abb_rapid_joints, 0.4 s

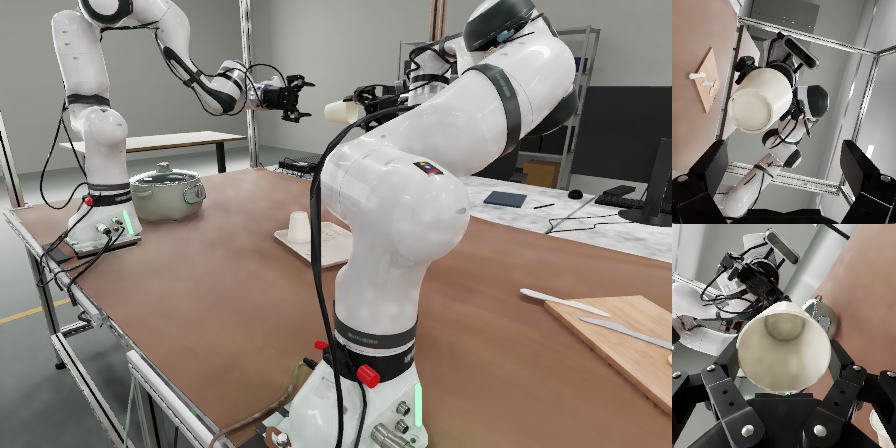R joints -24 58 75 -94 42 139 -44, 547 27 396, -23 97 -9, 46 3 -89, 79. L joints -3 -4 -14 -133 -109 112 29, 518 160 428, 22 -98 -2, 23 4 97, 88. Camera -379 -819 469, 68 66 -33, 70 -72 0
T_ROB_R: MoveAbsJ [-24.0,57.7,75.4,-93.9,41.8,138.6,-43.9], vmax, fine, tool0;
T_ROB_R: g_MoveTo 78.5;
T_ROB_L: MoveAbsJ [-2.8,-3.7,-14.2,-133.3,-108.9,111.9,28.9], vmax, fine, tool0;
T_ROB_L: g_MoveTo 87.9;

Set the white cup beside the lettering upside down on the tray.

T_ROB_R: MoveAbsJ [-25.8,59.7,79.2,-94.3,43.9,138.8,-47.5], vmax, fine, tool0;
T_ROB_R: g_MoveTo 38.4;
T_ROB_L: MoveAbsJ [-3.3,-3.0,-14.7,-133.1,-110.6,111.6,30.7], vmax, fine, tool0;
